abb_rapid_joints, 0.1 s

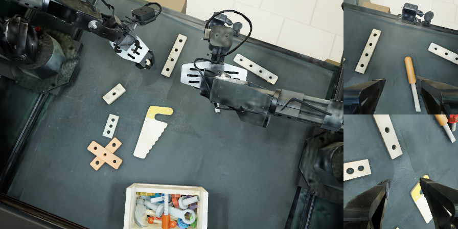R joints 20 -13 53 -28 19 -25, -77 -144 88, -3 54 -84, 36 79 50, 42. L joints 0 15 6 -33 63 87, -103 27 126, -49 -13 -86, -26 97 1, 49. Camera 153 18 779, -17 -7 -98, -35 94 0
T_ROB_R: MoveAbsJ [19.5,-12.7,52.5,-28.0,19.3,-25.2], vmax, fine, tool0;
T_ROB_R: g_MoveTo 41.6;
T_ROB_L: MoveAbsJ [-0.5,15.4,6.1,-32.7,63.3,87.1], vmax, fine, tool0;
T_ROB_L: g_MoveTo 49.1;

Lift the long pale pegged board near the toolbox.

T_ROB_R: MoveAbsJ [23.4,-6.1,43.3,-19.9,27.8,-33.9], vmax, fine, tool0;
T_ROB_R: g_MoveTo 42.6;
T_ROB_L: g_MoveTo 50.3;
